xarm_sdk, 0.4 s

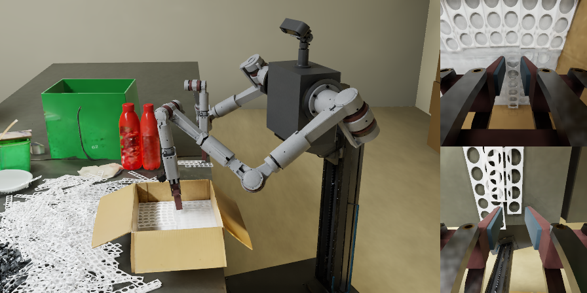R 294 -314 28, 3 8 -100, -36 -93 -8, 31. L 556 204 80, -14 3 -99, -23 -97 0, 20. Camera 941 1678 839, -32 -88 -34, -94 34 0
right.set_servo_cartesian([294.5, -314.2, 28.2, -175.3, 0.0, -21.0])
right.set_gripper_position(337)
left.set_servo_cartesian([555.6, 204.2, 80.2, 179.8, 8.0, -13.2])
left.set_gripper_position(217)

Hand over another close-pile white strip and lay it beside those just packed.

right.set_servo_cartesian([294.9, -314.0, 27.7, -175.2, 0.0, -21.1])
right.set_gripper_position(349)
left.set_servo_cartesian([554.9, 204.1, 76.8, 180.0, 7.8, -13.4])
left.set_gripper_position(196)
